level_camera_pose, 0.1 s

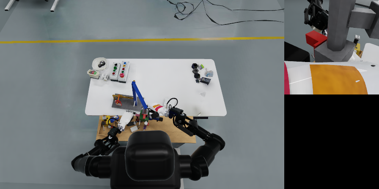R 13 1016 346, -85 37 -38, -45 -13 89, 20, tips -70 114 181, -80 164 200, -69 120 144, -87 119 134, -108 124 126. L -40 1148 349, 85 53 0, 5 -8 100, 17, tips -1 144 169, 5 187 182, 17 144 132, 32 153 122, 53 161 116. Camera 1237, 0 90 44, 100 1 0
R503754336415537462455487589020t500500500i500500500m500500500r500500500l500500500 L490787337585553500505492600017t500500500i500500500m500500500r500500500l500500500

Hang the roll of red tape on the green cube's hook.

R503754337415538463455487589004 L487780326591540498504495600000
